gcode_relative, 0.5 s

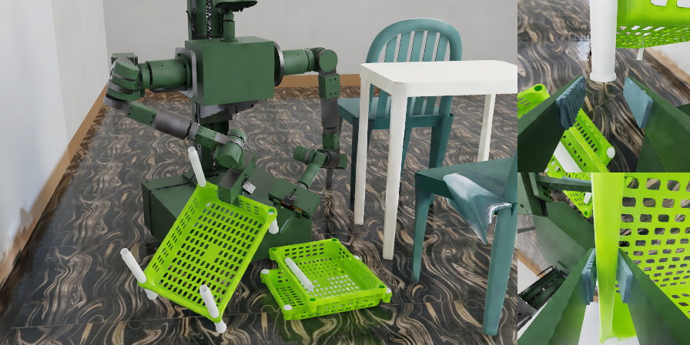R 377 -158 400, -46 23 -86, 46 -76 -45, 19. L 411 -39 301, 33 -77 -55, -80 -54 27, 46. Camera 1907 -905 1111, -83 44 -34, 47 88 0

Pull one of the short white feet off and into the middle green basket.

T1 G91 G1 X0.0 Y0.0 Z0.0 A0.0 B0.0 C0.0 S0.0
T2 G91 G1 X12.4 Y-18.3 Z0.0 A-0.4 B-0.2 C-0.1 S38.7
